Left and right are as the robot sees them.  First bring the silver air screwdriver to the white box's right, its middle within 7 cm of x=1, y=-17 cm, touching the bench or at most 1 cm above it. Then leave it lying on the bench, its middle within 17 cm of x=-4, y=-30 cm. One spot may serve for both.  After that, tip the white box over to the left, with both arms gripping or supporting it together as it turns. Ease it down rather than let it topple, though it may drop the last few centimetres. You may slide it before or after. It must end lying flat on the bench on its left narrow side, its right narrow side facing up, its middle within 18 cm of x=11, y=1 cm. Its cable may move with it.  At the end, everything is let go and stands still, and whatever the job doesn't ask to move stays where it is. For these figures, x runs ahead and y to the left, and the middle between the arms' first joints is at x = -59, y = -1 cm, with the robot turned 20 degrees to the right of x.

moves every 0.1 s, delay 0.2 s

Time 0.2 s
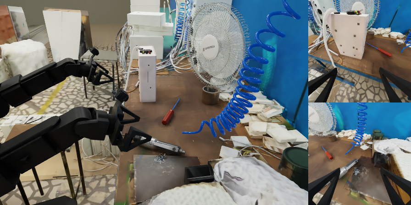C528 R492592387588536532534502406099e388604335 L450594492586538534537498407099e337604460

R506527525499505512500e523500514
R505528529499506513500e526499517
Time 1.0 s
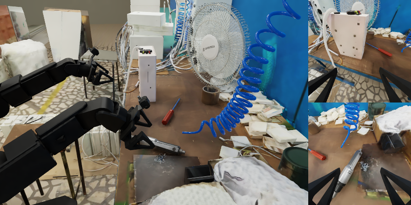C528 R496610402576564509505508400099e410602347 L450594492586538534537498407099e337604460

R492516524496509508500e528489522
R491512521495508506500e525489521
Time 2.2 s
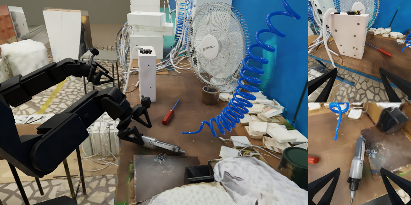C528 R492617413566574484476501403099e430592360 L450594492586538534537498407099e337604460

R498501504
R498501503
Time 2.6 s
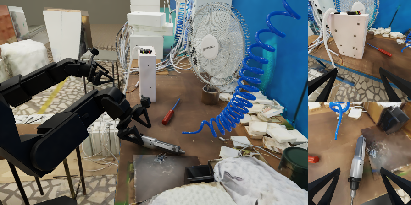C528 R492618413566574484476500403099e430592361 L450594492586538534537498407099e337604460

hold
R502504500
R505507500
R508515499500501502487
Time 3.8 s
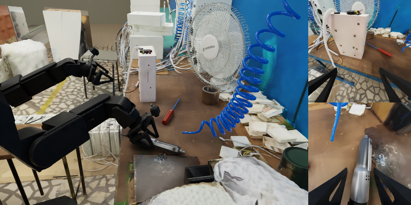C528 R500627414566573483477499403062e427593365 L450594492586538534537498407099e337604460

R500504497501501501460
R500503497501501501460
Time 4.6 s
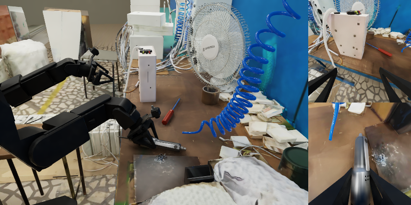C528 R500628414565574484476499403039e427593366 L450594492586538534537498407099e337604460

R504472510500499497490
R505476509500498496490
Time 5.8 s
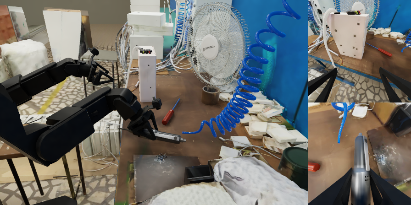C528 R500621417564575484476500403039e431591367 L450594492586538534537498407099e337604460

hold
hold
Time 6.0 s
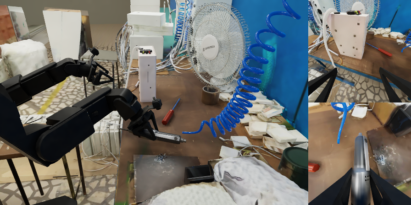C528 R500621417564575484476500403039e431591367 L450594492586538534537498407099e337604460

hold
R499498505500498500490 L501500504502501500500
R498497510500496500490 L502501508505502500500
R498493521500490500490 L504503518509505500500
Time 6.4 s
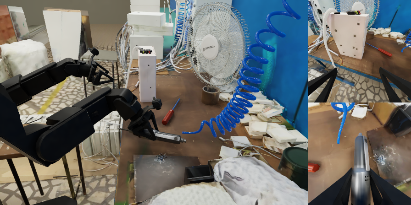C528 R500621417564575484477500403039e431590367 L450594492586538533537498407099e337604460

R497490530501486500490 L506506527513507501500
R497486536501484499490 L506508535516506502500
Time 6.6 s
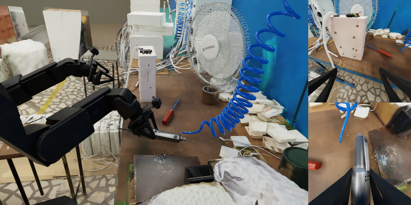C528 R499621420565575488483499401039e431590367 L451593493589534532533502406099e337603464

R498486538501483500490 L506509536516506502500
R498490527501489500490 L503509527511504503500
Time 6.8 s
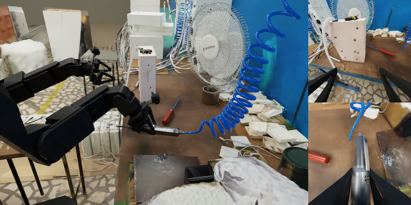C528 R499618429566575498498499400039e433589368 L453593500591529529526515405099e335600473

R498491525501489500490 L503509529512504503500
R496492532501484501490e513490501 L507507531515507501500
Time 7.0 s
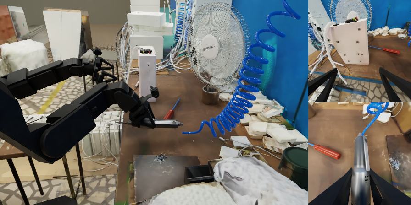C528 R499617434566575503507498400039e434588369 L454594505592527528522524405099e335598478

R496493534502481500490e515489499 L507509540518507502500
R500490531501480498490 L507510540518507502500
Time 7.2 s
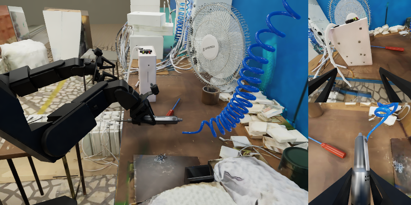C528 R497617439564576509515500401039e435587369 L455594509593524527519531407099e334596483

R500497523500483500490 L507513535517508503500
R500502520500483500490 L507514535517508504500
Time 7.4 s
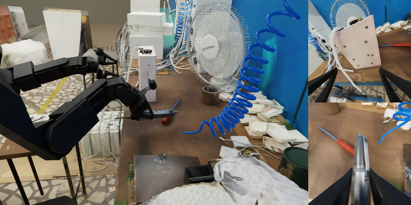C528 R496615446563575521531500405039e438585369 L456594517595519525514544411099e335592491

R499504521500483501490 L506512538517507503500
R500504520500483501490 L507511538517507503500
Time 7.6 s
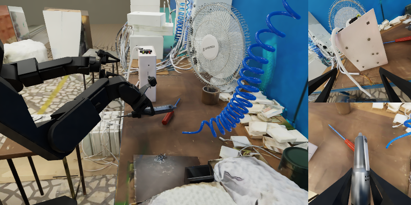C528 R496615451560575529544500410039e439584368 L458595523596517520508555417099e336588497

R503505519500484500490 L506513537517507503500
R504505518499485500490 L506513538517507503500
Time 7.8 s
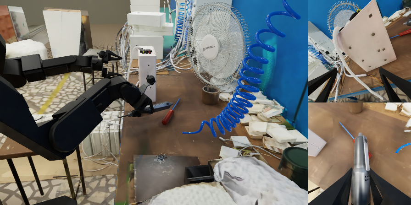C528 R495616457554574540559500419039e442583367 L460596530598513515502568427099e338583504

R506512515499488501490 L505514539516507503500
R509517512499491501490 L505513540517506503500
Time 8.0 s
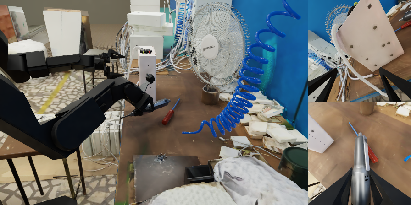C528 R494617460550574544566500425039e443581367 L461597535599512511498575433099e341580508

R510522506499495502490 L505512541517506503500
R509523502 L505513539516506503500
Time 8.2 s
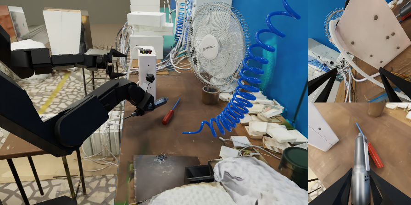C528 R496619463547574549572499431039e445579368 L463597541599510506495583444099e345576512

R503519502 L509512535517505503500
R498514506e502496508 L511513530516505503500
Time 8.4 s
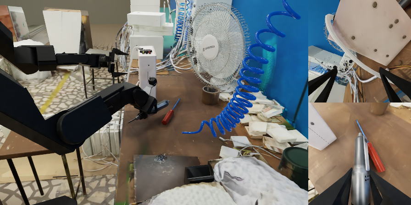C528 R499624462547574548573498432039e446579368 L465598547600509501492589456099e350572515

R494510508e501497507 L518512519516506503500
R495510505 L524512511515505503500
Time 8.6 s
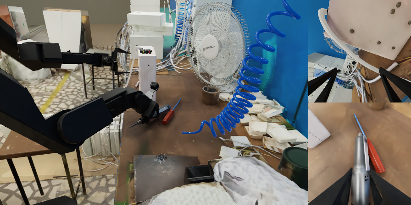C528 R499627461546575548572499431039e446578369 L468598552599509496490595469099e356569517

R496513501 L529511499513506502500
R494516498 L530513493512507503500
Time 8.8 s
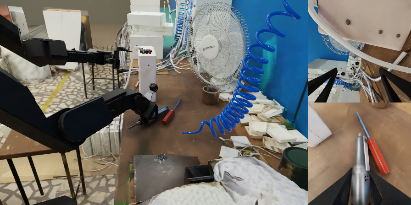C528 R499628462547574549573498432039e446578369 L471597557599511494488598483099e364565518

R493517496499500503490 L520512497508504503500
R492517496499500504490 L511510503504501502500
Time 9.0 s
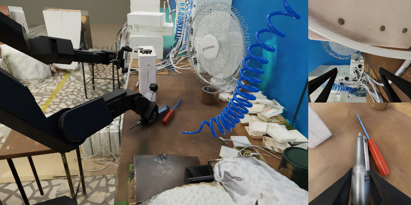C528 R499628463547572550574498433039e446578369 L480598554599512488488599496099e374562517

R494516495499501504531 L502510503502500503500
R495514495498502503531 L500513501499499504500
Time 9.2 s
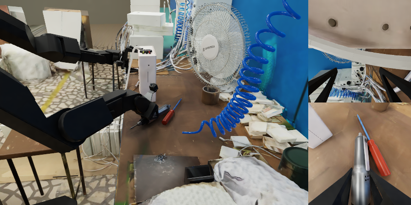C528 R499628463547572551574498433039e446578369 L481597554599511487488599499099e378561517

R495514495498502504527 L500506497
R494514496498501504508 L500506498
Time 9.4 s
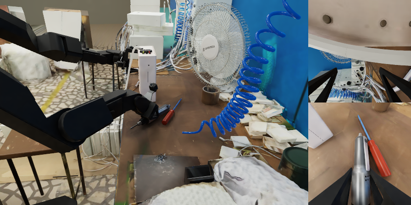C528 R499628463548572551574498433061e446578369 L481599555598513488487599498099e379560517

R494514496499501503500 L501504497
R495512497499501503500 L501504497
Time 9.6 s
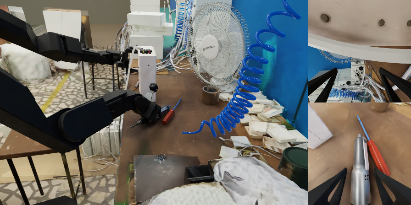C528 R499628463548572551574498433068e446578369 L481599555598514488486599498099e379560517

R495510498499501503500 L501503497
R495498497500500501510 L501502498
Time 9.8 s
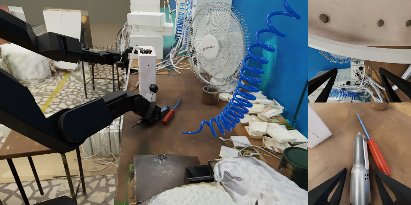C528 R498630462547573550574499432068e446578369 L481600555598514488486599498099e379560517

R492491494500500501510
R491485492501499500507
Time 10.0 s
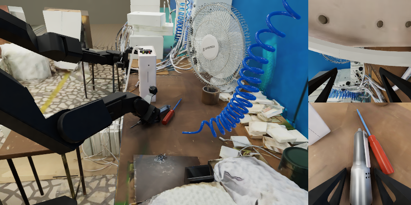C528 R498631462547574549573499432072e445579369 L481600555598514488485599498099e380560517

R497479490
R501470491502501497488
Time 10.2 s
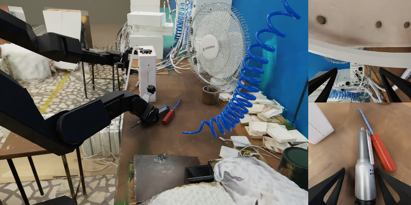C528 R494628461544575550574501433078e445580367 L481601555598515488485599498099e380560516

R500463495503502495488
R498472500503500496494
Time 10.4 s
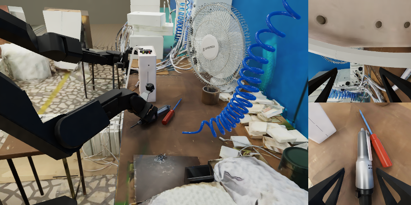C528 R494624460545575549573500432073e445580365 L481600555598514488485599498099e380560516

R500477504504500495460
R504481503504503494460
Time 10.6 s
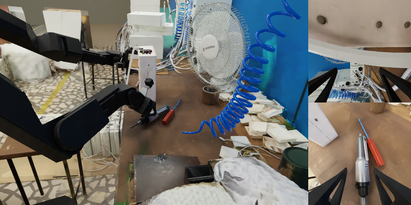C528 R493618461547572551573500432065e445580364 L481600555598514488485599498099e380560516

R503481505504502495473
R501483506504501496493
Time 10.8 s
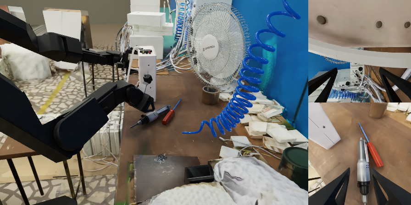C528 R494615461551570550571499430031e445580364 L481600555598514488485599498099e380560516

R501485505504501496500
R500486506503501497478
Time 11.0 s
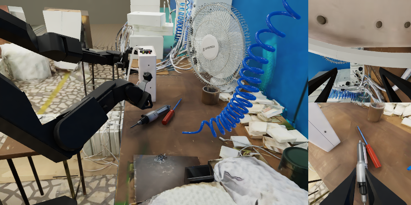C528 R495613461553567551570498429022e445580364 L481600555598514488485599498099e380560516

R500488505503501497478
R500488505503501497491
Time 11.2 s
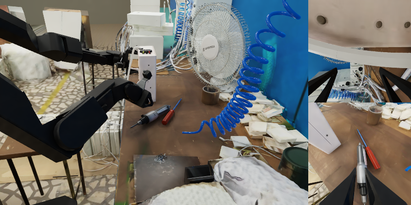C528 R495612462555566552570498429010e445580364 L481600555598514488485599498099e380560516

R501488504503501497500
R500488505503501498500
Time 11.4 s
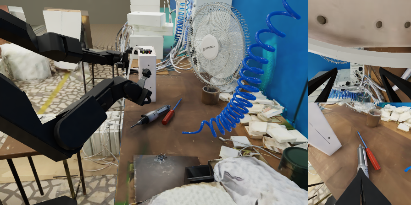C528 R495610463556565552569498428000e445580365 L481600555598514488485599498099e380560516

R500489504502501498500
R501491503
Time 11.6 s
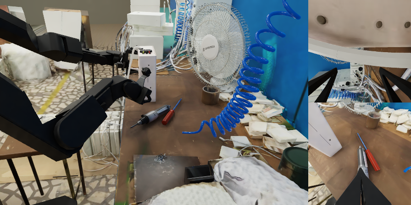C528 R495609463557564552569498427000e445580365 L481600555598514488485599498099e380560516

R501493501
R502494500
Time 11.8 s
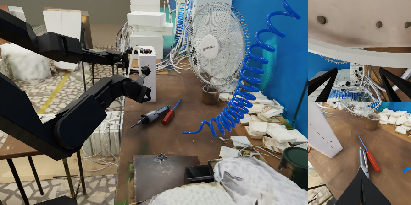C528 R494608464557563552569498427000e445580366 L481600555598514488485599498099e380560516

R502494500
R502494500
R502495500
R502496500
R501497500
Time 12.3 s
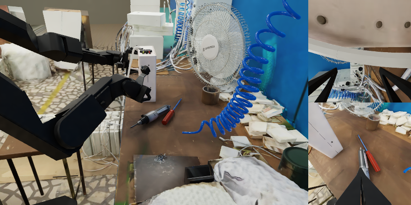C528 R494607464558562553569498427000e445580366 L481600555598514488485599498099e380560516

R501498500
hold
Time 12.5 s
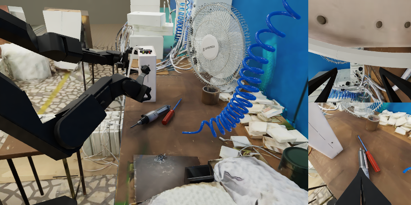C528 R495607464558562553569498427000e445580366 L481600555598514488485599498099e380560516

hold
hold
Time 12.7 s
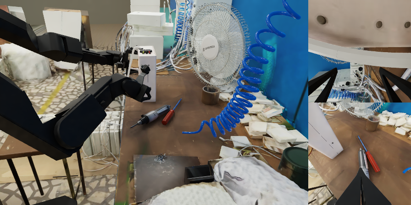C528 R495607464558562553569498427000e445580366 L481600555598514488485599498099e380560516

R501493504502501499500e503497502
R502477516507502495500e512487509
R500459529512503491500e522473518
R498446534512503486500e528461525
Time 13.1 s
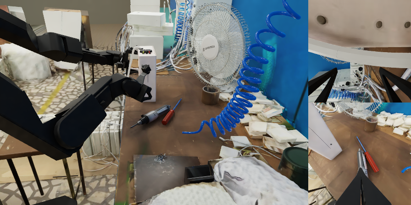C528 R496605464561558553565501424000e446578367 L481600555598514488485599498099e380560516

R495448529509503485500e526459526
R493463520505503487500e520464522
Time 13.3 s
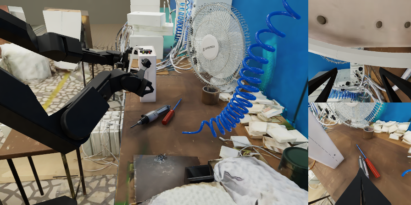C528 R498593470570547555560504420000e451572371 L481600555598514488485599498099e380560516

R494480511501501491500e512476515
R494494506499499496500e504490507
